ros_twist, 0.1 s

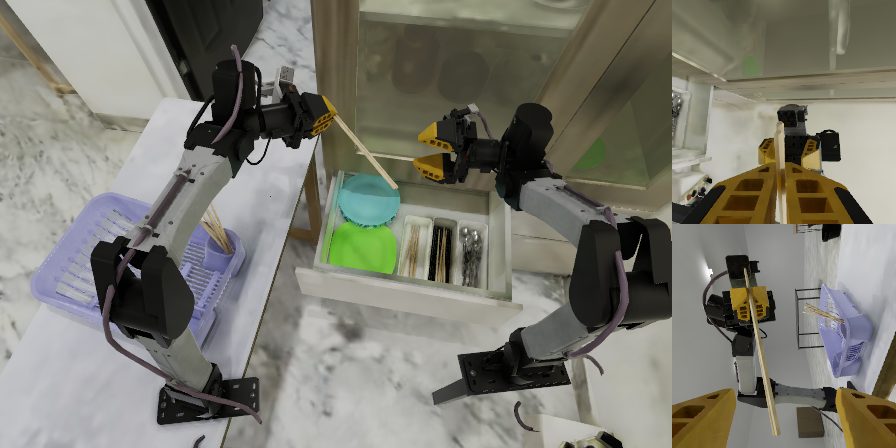R 368 -148 270, 19 98 -1, -5 0 -100, 62. L 434 19 320, 31 -91 -26, -3 -28 96, 3. Camera -87 43 860, 47 -2 -88, -9 -100 -2

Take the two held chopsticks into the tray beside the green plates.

right_twist: {linear: {x: -0.002, y: 0.000, z: -0.004}, angular: {x: -0.01, y: 0.04, z: 0.04}}
right_gripper: {position: 0.062}
left_twist: {linear: {x: -0.005, y: -0.044, z: -0.054}, angular: {x: -0.09, y: 0.20, z: -0.20}}
left_gripper: {position: 0.000}
